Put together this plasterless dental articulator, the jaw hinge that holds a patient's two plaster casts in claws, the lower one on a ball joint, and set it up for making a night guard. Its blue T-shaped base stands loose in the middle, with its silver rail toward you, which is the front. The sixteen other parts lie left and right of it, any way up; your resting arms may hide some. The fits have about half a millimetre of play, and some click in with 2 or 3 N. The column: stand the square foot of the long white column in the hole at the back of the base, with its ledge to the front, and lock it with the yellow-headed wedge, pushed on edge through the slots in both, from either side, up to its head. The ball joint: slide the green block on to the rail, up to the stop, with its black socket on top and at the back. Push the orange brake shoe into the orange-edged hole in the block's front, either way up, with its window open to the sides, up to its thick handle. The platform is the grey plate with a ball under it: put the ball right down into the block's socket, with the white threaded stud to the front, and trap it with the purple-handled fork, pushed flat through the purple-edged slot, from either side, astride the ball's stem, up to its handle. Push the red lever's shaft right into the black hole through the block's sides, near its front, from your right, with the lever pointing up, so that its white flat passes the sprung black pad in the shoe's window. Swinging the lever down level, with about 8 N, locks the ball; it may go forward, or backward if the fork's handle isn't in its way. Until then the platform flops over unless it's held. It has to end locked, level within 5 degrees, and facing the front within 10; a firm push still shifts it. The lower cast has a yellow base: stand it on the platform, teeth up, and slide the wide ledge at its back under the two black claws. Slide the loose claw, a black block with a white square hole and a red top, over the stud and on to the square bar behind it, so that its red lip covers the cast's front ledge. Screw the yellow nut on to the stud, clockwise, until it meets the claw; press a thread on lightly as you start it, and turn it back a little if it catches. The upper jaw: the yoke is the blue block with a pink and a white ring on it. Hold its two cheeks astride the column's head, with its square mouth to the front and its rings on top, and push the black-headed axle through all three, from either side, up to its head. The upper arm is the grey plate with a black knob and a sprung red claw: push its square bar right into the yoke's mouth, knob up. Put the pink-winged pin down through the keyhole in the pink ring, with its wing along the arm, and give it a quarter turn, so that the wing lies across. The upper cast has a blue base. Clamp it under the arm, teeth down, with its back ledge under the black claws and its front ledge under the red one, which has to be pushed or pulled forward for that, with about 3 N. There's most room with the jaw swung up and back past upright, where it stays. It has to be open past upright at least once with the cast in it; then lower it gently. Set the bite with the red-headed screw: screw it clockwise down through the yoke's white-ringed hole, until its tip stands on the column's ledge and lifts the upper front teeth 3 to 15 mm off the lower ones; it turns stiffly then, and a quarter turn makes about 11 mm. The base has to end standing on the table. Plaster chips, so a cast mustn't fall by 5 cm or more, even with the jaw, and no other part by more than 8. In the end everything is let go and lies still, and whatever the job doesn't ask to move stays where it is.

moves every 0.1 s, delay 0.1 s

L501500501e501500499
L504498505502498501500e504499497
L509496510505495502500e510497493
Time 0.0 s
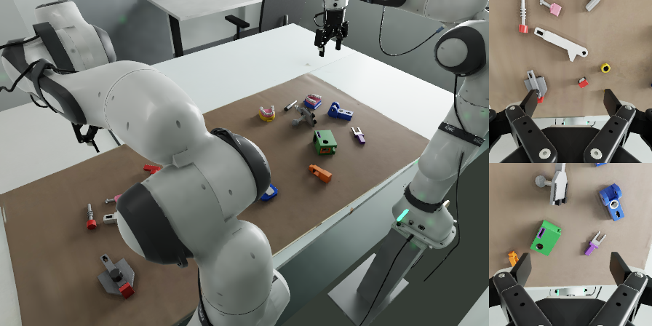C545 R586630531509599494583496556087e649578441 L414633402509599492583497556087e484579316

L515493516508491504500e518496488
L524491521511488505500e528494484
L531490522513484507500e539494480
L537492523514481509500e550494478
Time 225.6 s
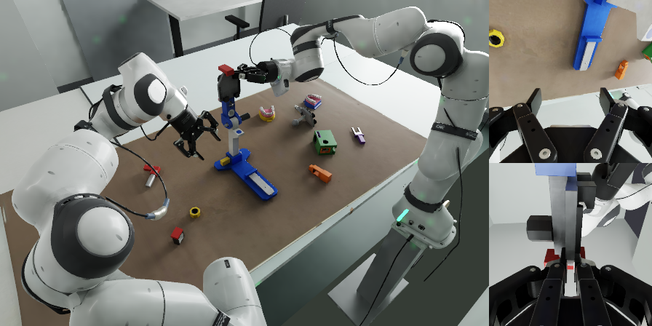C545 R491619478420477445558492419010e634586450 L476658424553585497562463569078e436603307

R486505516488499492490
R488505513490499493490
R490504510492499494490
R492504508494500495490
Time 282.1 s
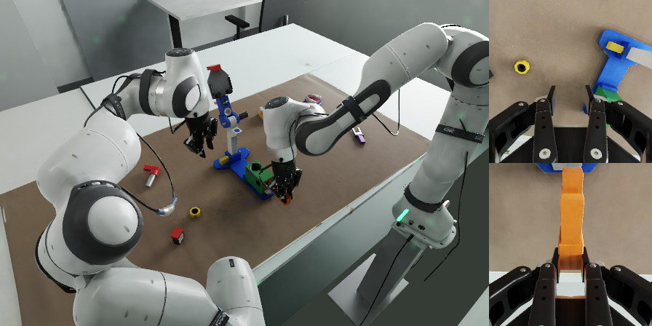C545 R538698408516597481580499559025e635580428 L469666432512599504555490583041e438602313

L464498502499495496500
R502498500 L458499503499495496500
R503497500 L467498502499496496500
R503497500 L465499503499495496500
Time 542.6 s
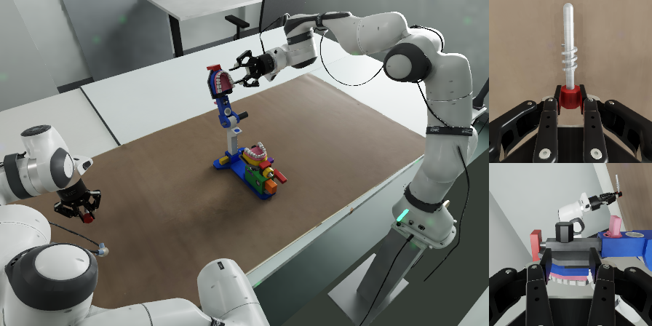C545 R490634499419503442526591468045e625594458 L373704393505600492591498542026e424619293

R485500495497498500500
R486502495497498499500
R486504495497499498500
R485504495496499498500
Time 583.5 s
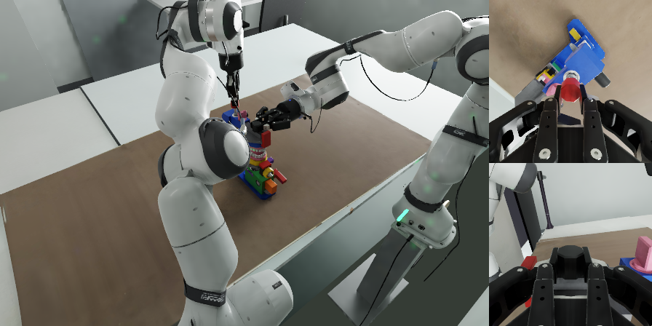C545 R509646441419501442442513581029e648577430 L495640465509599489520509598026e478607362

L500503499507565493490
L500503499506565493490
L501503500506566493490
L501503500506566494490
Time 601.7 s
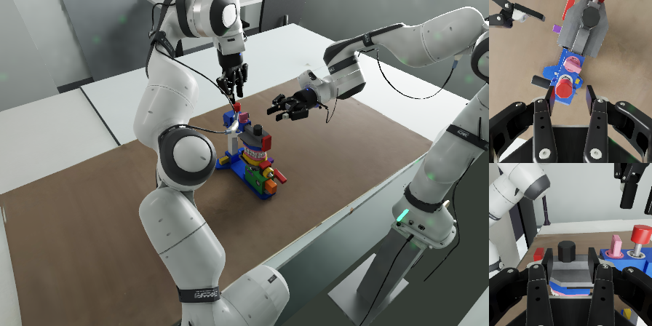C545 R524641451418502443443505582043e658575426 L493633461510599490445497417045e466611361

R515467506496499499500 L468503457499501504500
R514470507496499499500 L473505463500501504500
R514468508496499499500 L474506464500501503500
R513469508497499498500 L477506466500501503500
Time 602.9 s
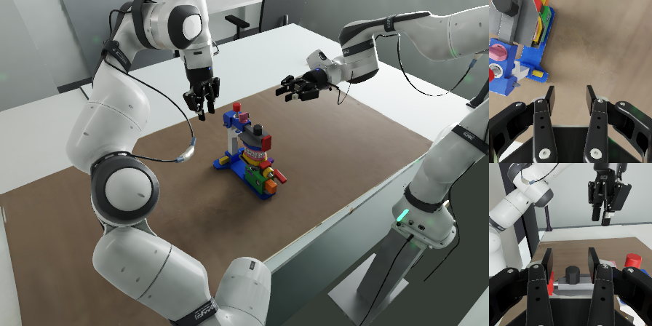C545 R530625453418502443443506582043e667575419 L472632437506599489445494416045e444607338

R501496503 L496505489
R500498501 L497504490
L496504489
L498504491
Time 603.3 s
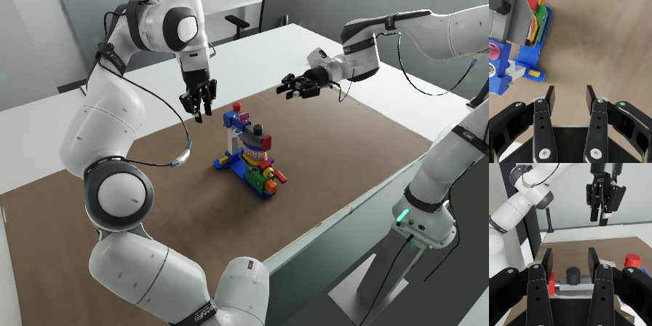C545 R530624454418501442443508581043e667575419 L470633435506599489445494416045e442608336

L499504493
L501504495
L502504496
L503504496
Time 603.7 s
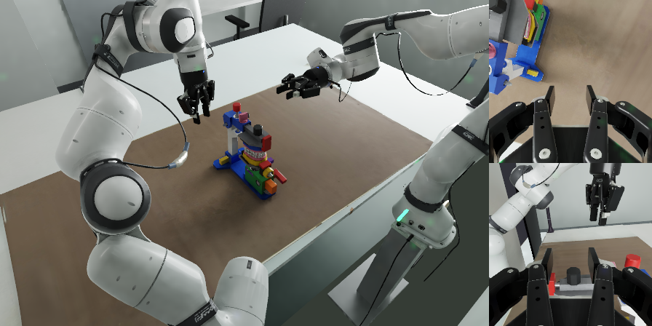C545 R530624454418501442442508581043e667575419 L469633434507599489446494416045e441608335

L503504496
L502503497
L500503498
hold
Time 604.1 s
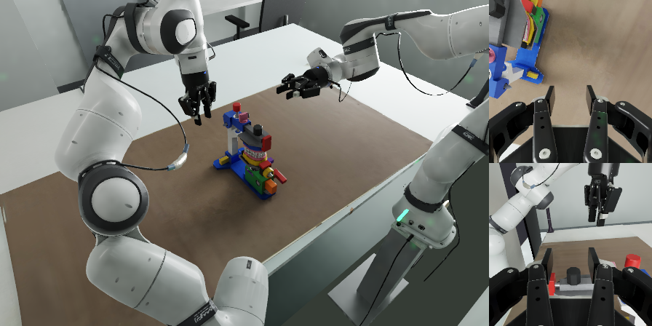C545 R530624454418501442442508581043e667575419 L470633433507599489444495417045e440608334

hold
L499500502
L499499502
L499499502
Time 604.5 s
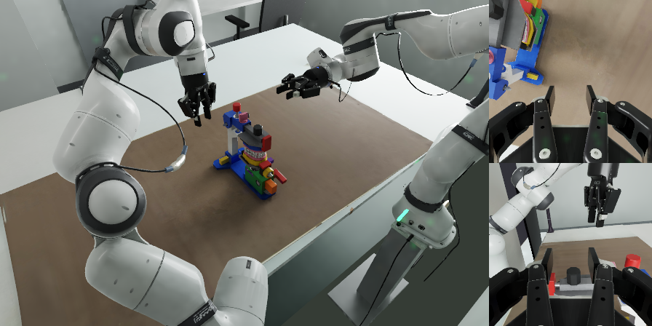C545 R530624454418502442442508581043e667575419 L470634433508599489444495417045e439609334

L499499502
L499499502
L499500501
L499500501
L499500501
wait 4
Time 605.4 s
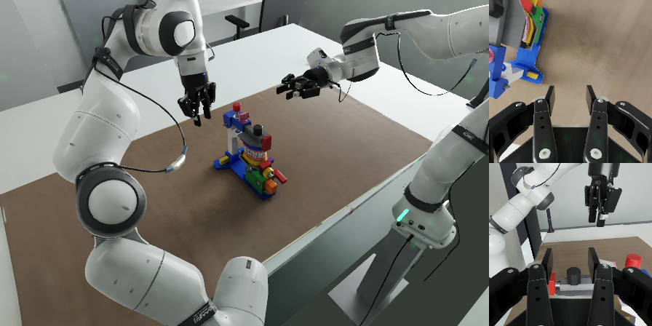C545 R530624454419502442442508581043e667575419 L469634433507599489444495417045e439609334

hold
hold
hold
hold
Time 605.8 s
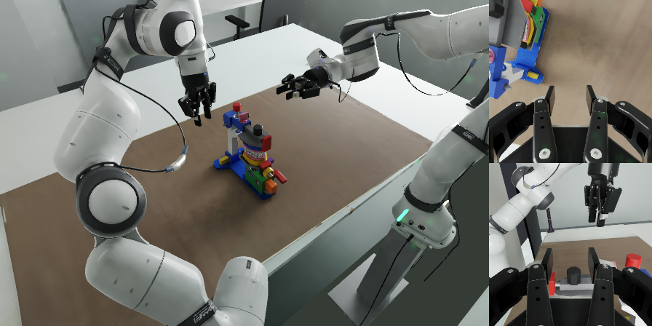C545 R530624454419502442442508581043e667575419 L470634433507599489444495417045e439609334

hold
hold
hold
hold
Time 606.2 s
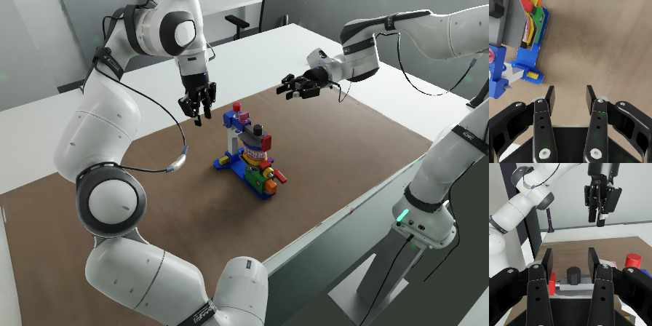C545 R530624454419502442442508581043e667575419 L470634433507599489444495417045e439609334

hold
hold
hold
hold
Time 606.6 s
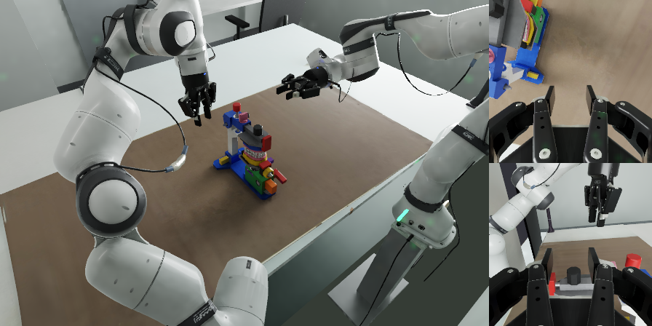C545 R530624454419502442442508581043e667575419 L470634433507599489444495417045e439609334

done
